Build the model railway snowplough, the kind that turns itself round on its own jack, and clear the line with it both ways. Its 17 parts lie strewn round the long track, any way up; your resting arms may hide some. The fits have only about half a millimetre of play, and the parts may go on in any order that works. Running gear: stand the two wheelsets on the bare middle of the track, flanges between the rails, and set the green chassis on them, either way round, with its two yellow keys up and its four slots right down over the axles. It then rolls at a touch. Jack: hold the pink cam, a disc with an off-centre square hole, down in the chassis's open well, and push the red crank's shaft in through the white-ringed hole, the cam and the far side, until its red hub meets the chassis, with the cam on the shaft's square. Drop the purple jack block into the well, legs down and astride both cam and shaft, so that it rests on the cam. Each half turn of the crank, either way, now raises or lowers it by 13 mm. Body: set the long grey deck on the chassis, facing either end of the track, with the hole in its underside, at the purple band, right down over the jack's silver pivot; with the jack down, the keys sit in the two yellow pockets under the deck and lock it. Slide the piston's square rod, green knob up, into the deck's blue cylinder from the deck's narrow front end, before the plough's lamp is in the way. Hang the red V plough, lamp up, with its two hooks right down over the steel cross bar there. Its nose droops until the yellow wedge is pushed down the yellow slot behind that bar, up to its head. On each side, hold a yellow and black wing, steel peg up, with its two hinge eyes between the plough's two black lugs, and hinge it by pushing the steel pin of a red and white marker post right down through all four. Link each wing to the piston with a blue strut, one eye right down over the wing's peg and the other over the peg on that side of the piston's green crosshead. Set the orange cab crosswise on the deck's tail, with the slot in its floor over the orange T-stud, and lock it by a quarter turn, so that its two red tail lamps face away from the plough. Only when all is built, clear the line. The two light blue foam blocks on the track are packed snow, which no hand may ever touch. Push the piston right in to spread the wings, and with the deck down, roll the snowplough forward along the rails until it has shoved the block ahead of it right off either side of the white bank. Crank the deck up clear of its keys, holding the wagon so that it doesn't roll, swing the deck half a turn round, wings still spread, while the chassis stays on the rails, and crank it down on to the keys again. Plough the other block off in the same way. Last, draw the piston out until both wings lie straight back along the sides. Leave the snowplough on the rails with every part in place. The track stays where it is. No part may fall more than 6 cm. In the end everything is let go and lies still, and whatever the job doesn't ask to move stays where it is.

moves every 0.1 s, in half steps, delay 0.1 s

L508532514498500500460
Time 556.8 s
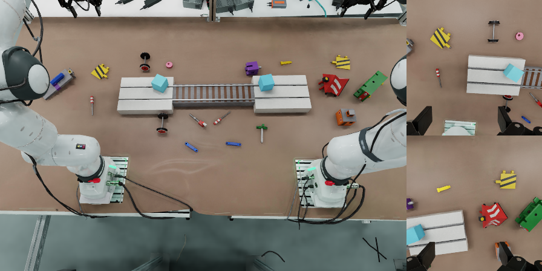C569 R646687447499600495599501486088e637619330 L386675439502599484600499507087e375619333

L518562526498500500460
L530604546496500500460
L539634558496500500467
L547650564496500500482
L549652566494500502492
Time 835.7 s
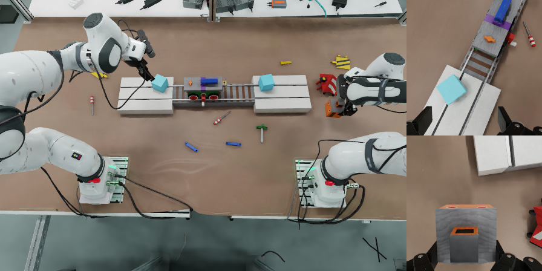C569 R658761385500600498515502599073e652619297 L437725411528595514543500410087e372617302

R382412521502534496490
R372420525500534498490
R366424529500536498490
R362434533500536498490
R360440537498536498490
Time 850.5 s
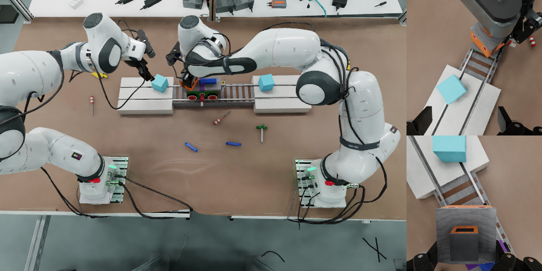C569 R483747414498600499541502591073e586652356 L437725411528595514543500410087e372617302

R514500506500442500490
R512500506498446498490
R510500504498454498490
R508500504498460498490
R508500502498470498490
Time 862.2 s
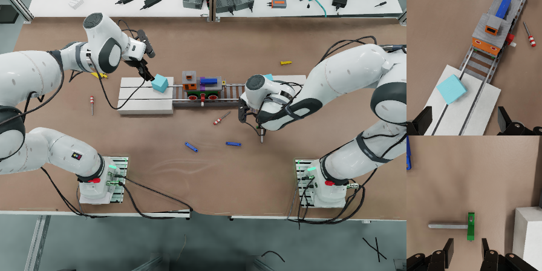C569 R569773370528596497506501600043e617621328 L437725411528595514543500410087e372617302

R502530506
R502528506
R502530506
R502532504
R502530504
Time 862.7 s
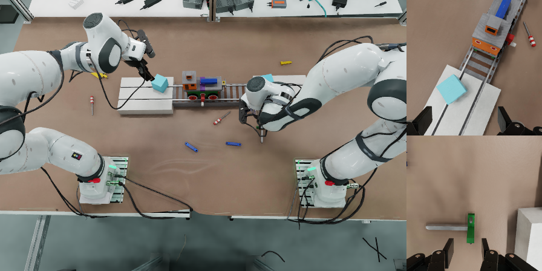C569 R569776370528596497506501600043e616621330 L437725411528595514543500410087e372617302

R502532504
R502532504
R502530504
R502530504
R502530504
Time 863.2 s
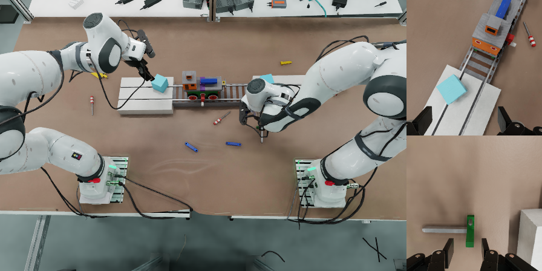C569 R570779370528596497506501600043e615622333 L437725411528595514543500410087e372617302

R502528504
R500524502
R498520502
R498516502
R498514504
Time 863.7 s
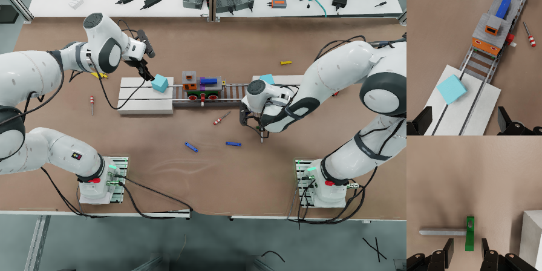C569 R571781370528596497507502600043e614623335 L437725411528595514543500410087e372617302

R498514504
R498514504
R498512502
R498510500
R498504500
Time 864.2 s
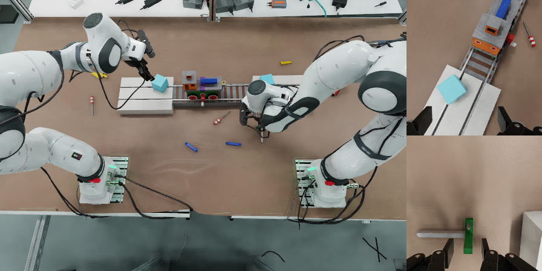C569 R571783370527596497507501600043e614624336 L437725411528595514543500410087e372617302

hold
R498498502
R498496502
R498496504
R498496504
R498496504
R498496504
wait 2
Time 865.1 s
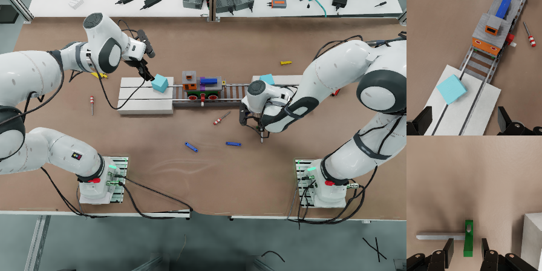C569 R570783370527596497508501600043e613624337 L437725411528595514543500410087e372617302

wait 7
R504498500502500500500
R504498500
R504498500
R504498500
R504498498
R504498498
R502498498
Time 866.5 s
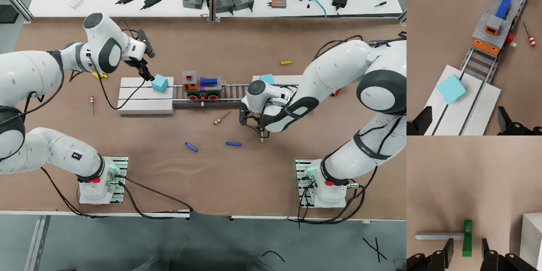C569 R570783370527596497508501600043e613624337 L437725411528595514543500410087e372617302

R502498498
R502498498
hold
R502500498500500500460
R500500500500500500460
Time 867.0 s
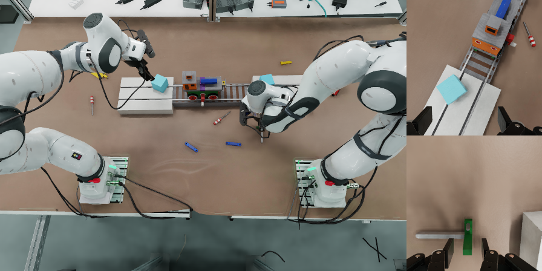C569 R571783370527596497508501600042e614624336 L437725411528595514543500410087e372617302

R498500500500500500460
R498502500500500502475
R498502500500500502488
R498502500500500502488
R498502500500500500488
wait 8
Le500500500
L502502500498498500500e500500502
L504502500498494502500e500500504
L508502498498490504500e502500508
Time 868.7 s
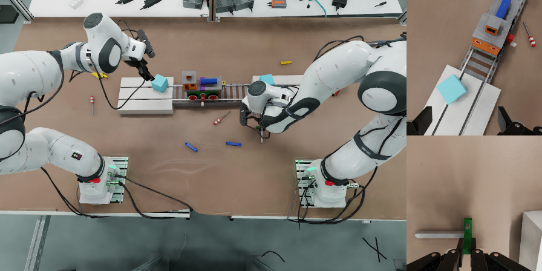C569 R571783370527596498508500600013e614624336 L437725411528595514543500410087e372617302

L514502498496486504500e502498510
L518504498496484506500e502498516
L522504500496482508500e502498520
L526504504496480510500e504498526
L528504508496476510500e506496530
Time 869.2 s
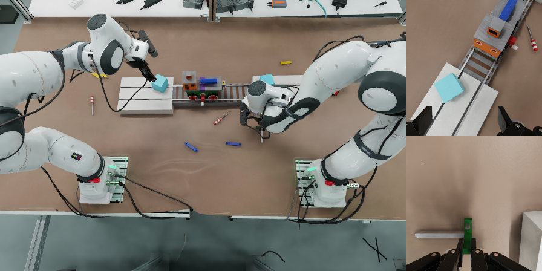C569 R571783370527596498508500600013e614624336 L438726409525596514551499414087e372617302

L532504512496474510500e510496536
L536506514496472510500e514496542
L540508516496470512500e516496548
L542512518498468512500e519496554
L546512518498466510500e521496556
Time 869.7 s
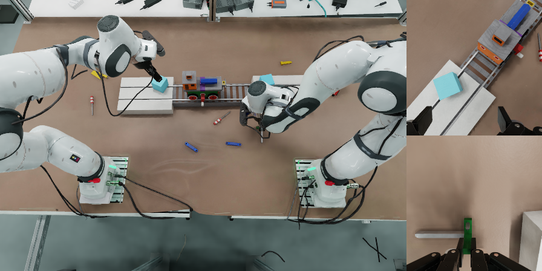C569 R571783370527596498508500600013e614624336 L443725408518597518565501424087e372617303

L548514520500464510500e523496558
L548512522502462508500e525498558
L548512522504462508500e527498558
L550510522506462506500e529500556
L552510522506462506500e531500554
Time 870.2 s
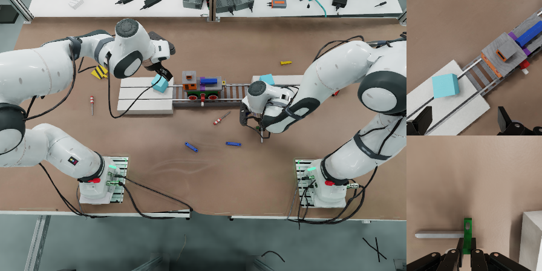C569 R571783370527596498508500600013e614624336 L450725408510597523581506441087e374617307

L554510523508462504500e533500554
L556510523510462502500e536502552
L556510523512462502500e536502552
L556508523512464500500e538504550
L556508523514464498500e540504546
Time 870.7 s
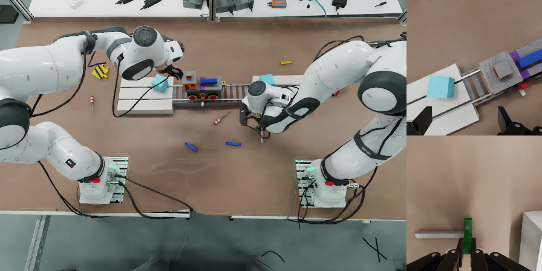C569 R571783370527596498508500600013e614624336 L459724407504595531592508462087e376617312

L556508523514466498500e540504544
L554506523514468496500e540506542
L556506521514470496500e540506540
L554506521514472496500e540506538
L550506520514472496500e540506536
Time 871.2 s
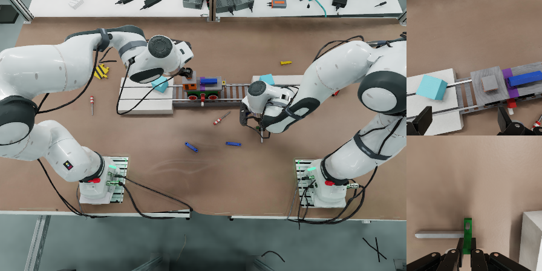C569 R571783370527596498508500600013e614624336 L468723407502592540598506483087e379617315

L548508520514474494500e540506534
L544508520512478496500e538506532
L540508520512480496500e536506530
L536508520510484498500e534506528
L530508520510486498500e532506526
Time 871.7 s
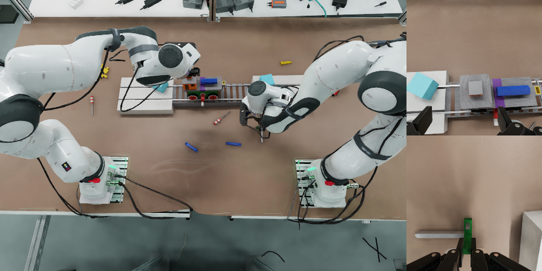C569 R571783370527596498508500600013e614624336 L475723406502589546600500496087e382617317

L524508520508488500500e530506524
L518510522506490502500e528506522
L514510522504494504500e526506522
L510510524504496504500
L510510522504496506500
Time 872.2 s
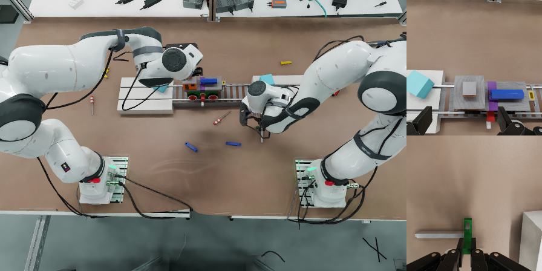C569 R571783370527596498508500600013e614624336 L478722406502587548600497501087e384617318

L510510522504496506500
L510510522504496506500
L510512518
L508510514
L504506508
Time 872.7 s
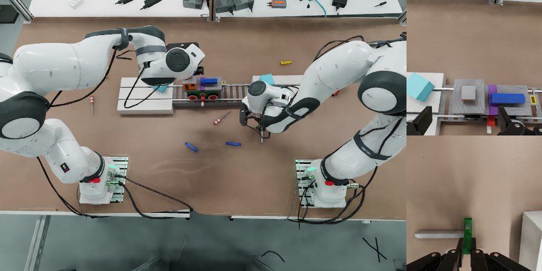C569 R571783370527596498508500600013e614624336 L479723408500587550600499503087e385618320

hold
L496496498
L494494496
L494494496
L494494496
L494494496
L494494496
L494494496
L494496494
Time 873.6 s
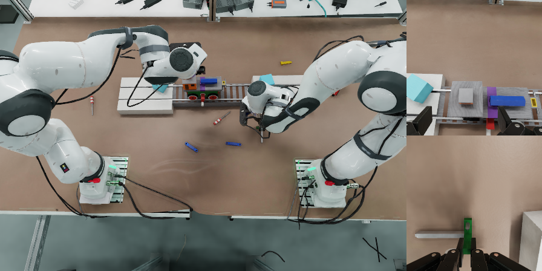C569 R571783370527596498508500600013e614624336 L480724409499587550600500503087e387618321

L494498494
L494502494
L496504496
L498504496
hold
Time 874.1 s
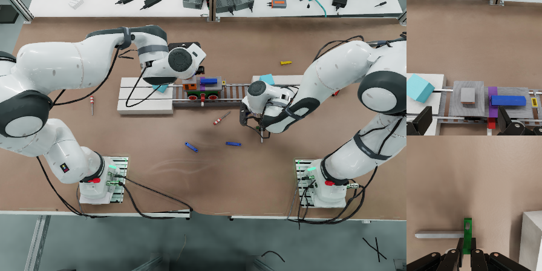C569 R571783370527596498508500600013e614624336 L479724409498587550600500503087e386618320

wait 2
L504498500
L504498500
R498464502500502500490 L504514510500502498463
R498428504 L504530518500502498463
R482400528502526504490 L504540524500502498463
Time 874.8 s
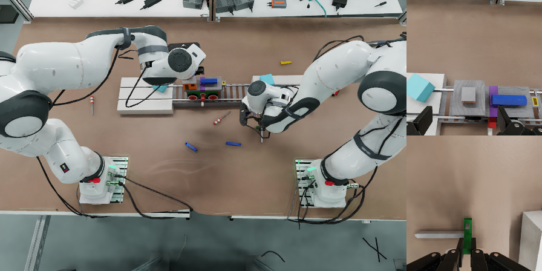C569 R571782370528596497508500600013e614623335 L479724409499587550600500503079e386618320

R466374548504544508490 L504548530500500498479
R453374572506564512490 L506542530498500500494
R447386584506576512490 L508534526
R445404587504584512490 L510524522
R441418587502588510490 L510514520
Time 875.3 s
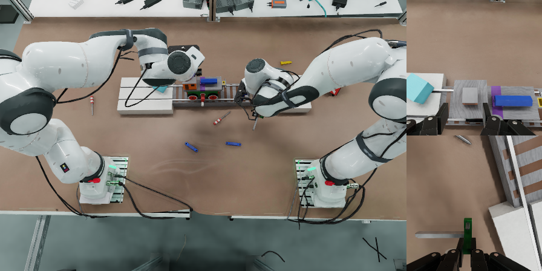C569 R563766382522597493540497592013e617621330 L478728410499587550600500503050e388619322

R437424587498590510490 L512510520
R429430585494590508490 L512510520
R423434585490590508490 L510510520
R421434587488590508490 L508510516
R419436585486586506490 L506508510
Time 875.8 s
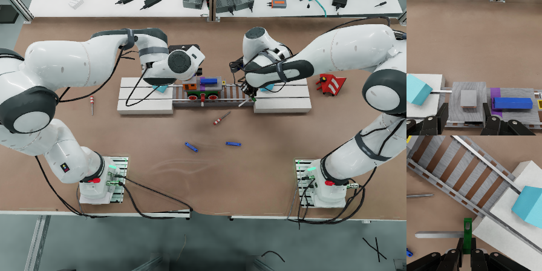C569 R554752399514598486583497556013e617623336 L478729412499587550600499503050e389619323

R421436583486584506490 L504504504
R421444571484574506490
R421454563486564506490 L500496498
R428480539488544506490 L498494496
R432500519490526508490 L498496496
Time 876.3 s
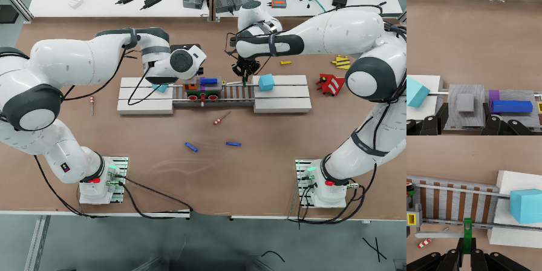C569 R543745415505597478599497510013e613629347 L479731413499587550600500503050e391619325

R446504499490512508490 L496496496
R460496490492506508490 L496496496
R470482490494504508490 L496496496
R476476488494504508490 L496496496
R480476488494502508490 L496496496
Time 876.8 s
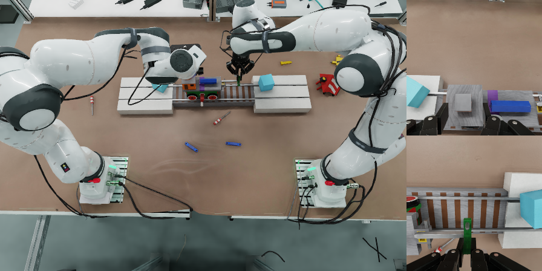C569 R538748418504597476600497502013e609633352 L479731413499587550600500503050e391619325

R482476488494502508490 L496496496
R484478492496500508490 L496496496
R490482494498498506490 L496496496
R496488494 L496498494
R502492494 L496500494
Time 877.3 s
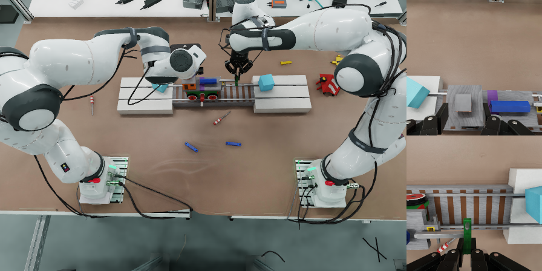C569 R535746417500596473600500500013e609633352 L479730413499587550600499502050e391619324

R504494496 L496502494
R506496496 L496502496
R506498496 L498502496
R506500496
R506502496
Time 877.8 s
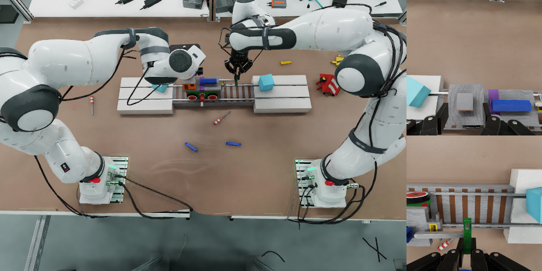C569 R535745417500596473600501502013e609633352 L479730413499587550600500502050e390619324

R506502496
R504502498
hold
hold
hold
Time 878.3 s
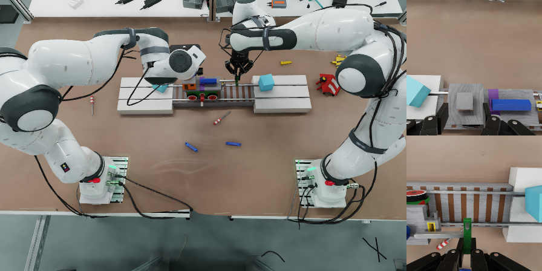C569 R536745416500596473600500502013e610633351 L479730413499587550600500502050e390619324

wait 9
R490502498500500498490 L500510506
R482502498 L500518512502498498500
R478502498498500496490 L498528518
R474504498 L496538524
R478504500 L498542526
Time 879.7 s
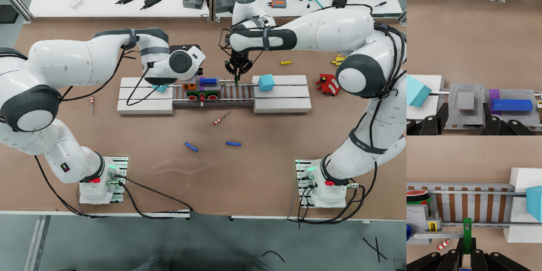C569 R535745416500596473600501503013e610633351 L478731413499587550600500503050e390619324

R482504504498502494490 L502544530
R484504506498504494490 L506538526
R486504508498504494490 L508530524
R488506508498504494490 L510522520
R488506508498504494490 L510516520
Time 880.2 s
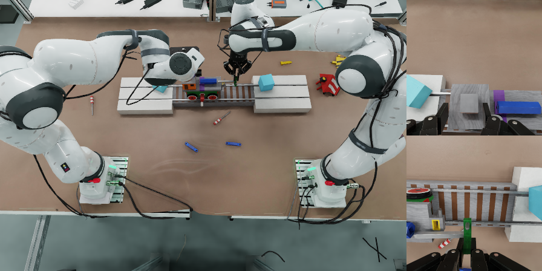C569 R534745415500596473600501503013e609633351 L477735414498587550600501503050e392620326

R488506508498504494490 L510514520
R492504510 L510514520
R498502510 L508516518
R504498510 L506514514
R504498506 L506508508
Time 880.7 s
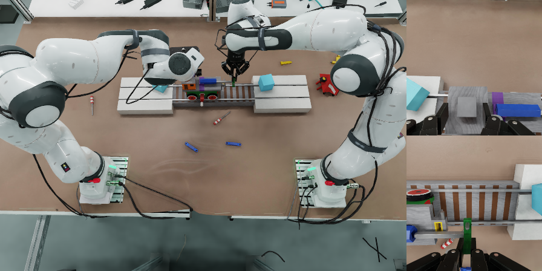C569 R532746415501596471600499501013e607635353 L477736415499586550600499503050e392620327

R506496502 L506500504
R506498498 L504496502
R506498498 L502494500
R506498498 L500496498
R506498498 L498498496
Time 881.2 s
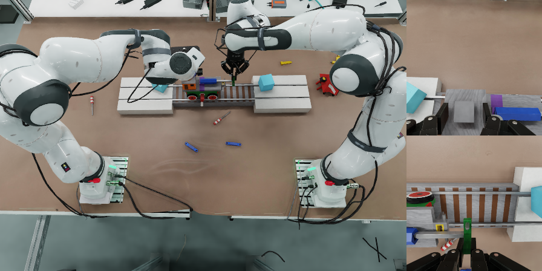C569 R532746416502596472600498501013e607635354 L478737417500586550600499503050e394621328

R506498498 L498498496
R506498498 L498498496
R506498498 L498498496
R506498496 L498498496
R504498496 L498498496
R502498494 L498498496
R502498494 L498498496
R502498496 L496498496
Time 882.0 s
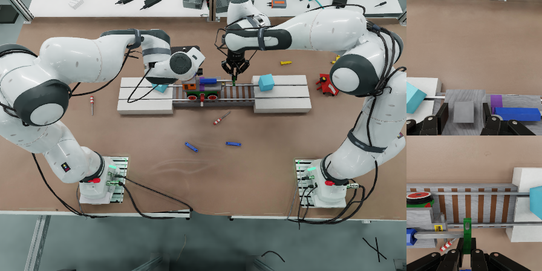C569 R532746416502596472600498501013e607635354 L478737417500586551600499503050e394621328

L496498496
L496498496
L496498496
L496498496
L496498496
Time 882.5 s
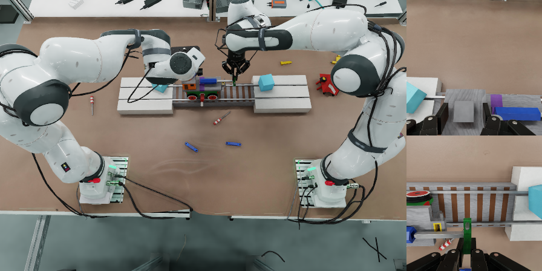C569 R533745416503596472600498501013e607635353 L478737417499586550600499503050e394621328

L498498498
L498498498
R494502500 L498498498500500500479
R490502500502498502490 L498498498500500500479
R486502500 L498500498500500500480
R482502502502500504490 L498500498500500500495
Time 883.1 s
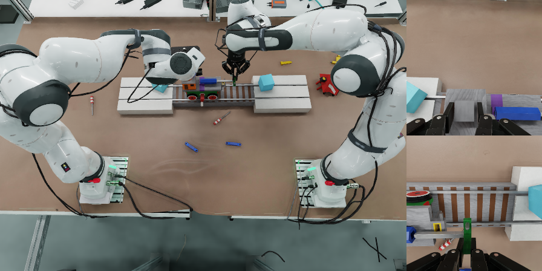C569 R533745416503596472600498501013e607635353 L478737416499586551600499503032e394621328

R480502502
R478502504
R476504502
R474504502
R470504502
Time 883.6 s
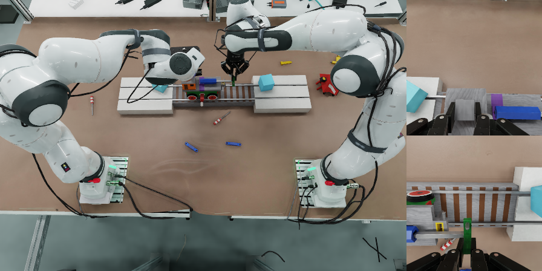C569 R531745415502596473600498502013e607635353 L478737416499586551600499503029e393621328

R468504504
R464504504
R460504504
R458504504
R454504506
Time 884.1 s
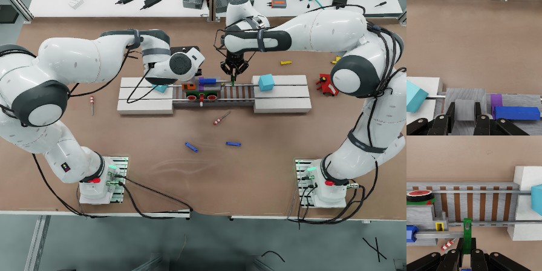C569 R531745415503596473600498501013e607635353 L478736416499586551600499503029e393621327

R452504506
R450504506
R452506506
R452506506
R454506506
